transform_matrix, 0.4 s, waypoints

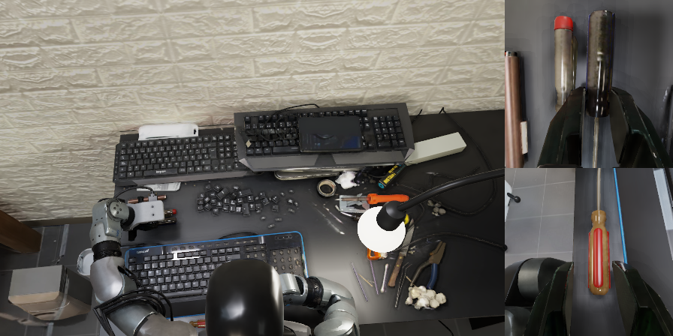R 80 97 26, -15 72 -67, 98 4 -18, 28. L 335 263 16, 17 -40 -90, -98 -11 -14, 17. Camera -49 -10 1014, 48 1 -88, -2 -100 -2
right matrix: 0.104 0.983 -0.154 0.080 0.690 0.040 0.722 0.097 0.716 -0.181 -0.674 0.026; gripper: 0.028
left matrix: 0.041 -0.985 0.169 0.335 -0.912 -0.106 -0.396 0.263 0.407 -0.138 -0.903 0.016; gripper: 0.017

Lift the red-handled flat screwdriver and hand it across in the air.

right matrix: 0.105 0.982 -0.157 0.080 0.693 0.041 0.719 0.097 0.713 -0.184 -0.677 0.014; gripper: 0.000
left matrix: 0.041 -0.985 0.169 0.335 -0.912 -0.106 -0.395 0.263 0.407 -0.138 -0.903 0.016; gripper: 0.000
